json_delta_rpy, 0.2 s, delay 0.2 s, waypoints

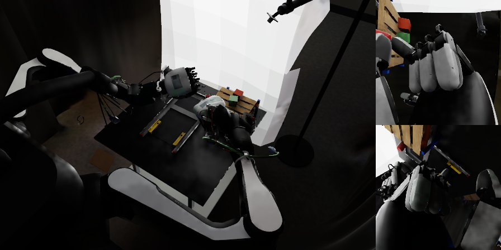R 386 -170 133, -25 23 -94, -68 -74 0, 52, tips 35 109 72, 37 33 78, 23 74 6, 39 72 -7, 54 70 -19. L 547 -28 130, 35 -58 -73, 30 -67 68, 0, tips 36 -86 70, 35 -60 71, 19 -74 13, 34 -73 -1, 49 -73 -14. Camera -164 -429 899, 55 34 -77, 53 -85 0

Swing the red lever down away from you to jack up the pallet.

{"right": {"position": {"x": -0.1, "y": 0.2, "z": 0.6}, "grip": 0.59, "thumb": {"thumb_x": 0.0, "thumb_y": -0.3, "thumb_z": 0.0}, "index": {"index_x": 0.1, "index_y": 0.7, "index_z": -0.1}}, "left": {"position": {"x": -6.6, "y": -4.6, "z": 7.8}, "rotation": {"roll": -8.4, "pitch": 13.6, "yaw": 7.4}, "thumb": {"thumb_x": 0.1, "thumb_y": -0.5, "thumb_z": 0.1}, "index": {"index_x": 0.1, "index_y": 0.5, "index_z": 0.2}, "little": {"little_x": -0.1, "little_y": 0.0, "little_z": -0.1}}}
